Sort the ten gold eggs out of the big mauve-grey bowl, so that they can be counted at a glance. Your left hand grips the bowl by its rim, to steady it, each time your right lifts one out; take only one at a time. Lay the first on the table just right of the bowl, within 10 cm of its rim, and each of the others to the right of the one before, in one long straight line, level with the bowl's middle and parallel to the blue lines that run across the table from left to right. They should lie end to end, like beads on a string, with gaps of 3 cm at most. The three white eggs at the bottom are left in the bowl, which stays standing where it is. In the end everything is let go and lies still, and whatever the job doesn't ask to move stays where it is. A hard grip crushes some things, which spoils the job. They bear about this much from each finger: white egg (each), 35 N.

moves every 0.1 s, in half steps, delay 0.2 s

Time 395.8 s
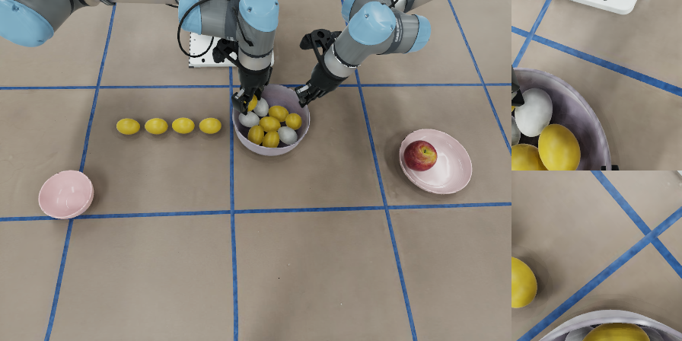C565 R504690387498600501559500580061 L540687388474596509587519546006

R498480500502500500460
R498460500
R476420495500504500490
R458384492498506500490
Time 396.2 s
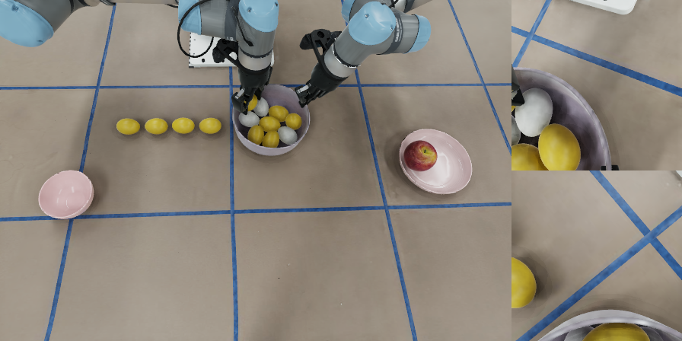C565 R504688387498600502560500580060 L540687388474596509587519546006

R407392482496520496490
R355412473494532492490
R313444466493544488490
R289466462491554484490
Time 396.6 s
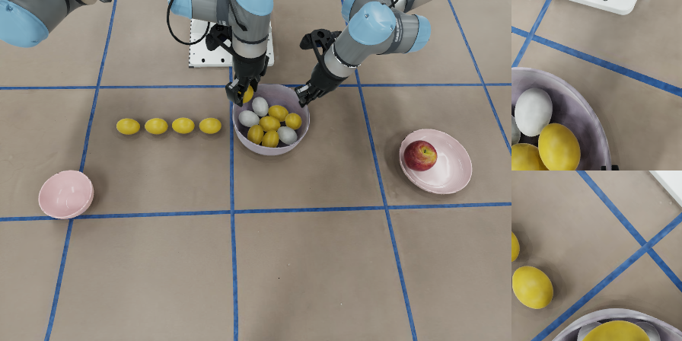C565 R497677386499600501563500578060 L540687388474596509587519546006

R278482460491562482490
R272492460493568478490
R270502460493572476490
R268508459495576474490
